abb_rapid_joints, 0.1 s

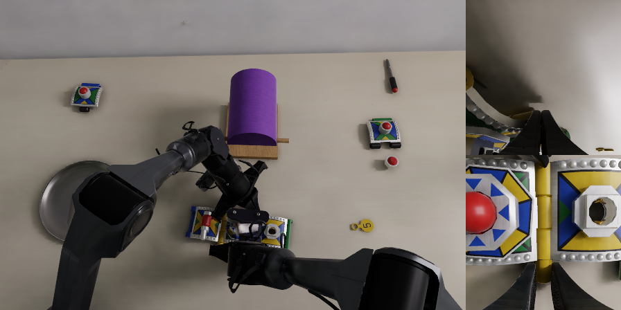R joints 61 113 -57 -23 40 94, 176 -19 18, 24 -7 -97, -15 -99 3, 12. L joints -33 132 -85 -43 61 -58, 274 -23 20, -37 -45 -81, 78 -63 0, 0. Camera 10 -1 872, 43 3 -90, 1 -100 -3
T_ROB_R: MoveAbsJ [61.0,112.8,-57.2,-23.2,40.0,94.2], vmax, fine, tool0;
T_ROB_R: g_MoveTo 12.4;
T_ROB_L: MoveAbsJ [-32.8,131.8,-85.2,-43.1,61.4,-58.0], vmax, fine, tool0;
T_ROB_L: g_MoveTo 0.0;

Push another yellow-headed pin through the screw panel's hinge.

T_ROB_R: MoveAbsJ [60.8,112.6,-56.6,-24.3,38.5,94.7], vmax, fine, tool0;
T_ROB_R: g_MoveTo 0.0;
T_ROB_L: MoveAbsJ [-32.8,132.4,-85.9,-42.5,62.0,-58.5], vmax, fine, tool0;
